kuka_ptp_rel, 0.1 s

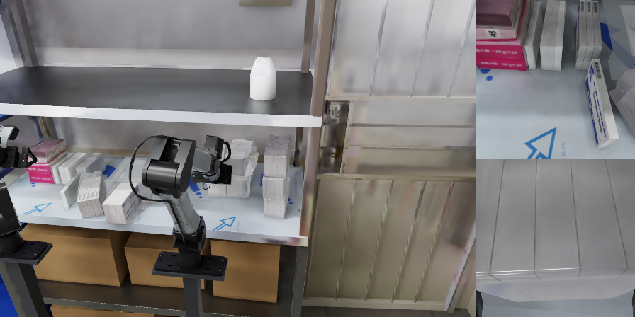R joints -8 66 30 -5 -12 -7, 329 -292 120, 76 10 -64, 10 -99 -3, 87. L joints 43 28 42 -56 34 25, 189 325 230, 83 1 -55, 2 -100 2, 98. Camera -750 -506 783, 88 10 -47, 11 -99 0

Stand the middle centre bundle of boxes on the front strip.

R: PTP_REL {A1 0.34, A2 1.86, A3 0.12, A4 0.84, A5 0.47, A6 -0.03}
R: GRIP(88.1)
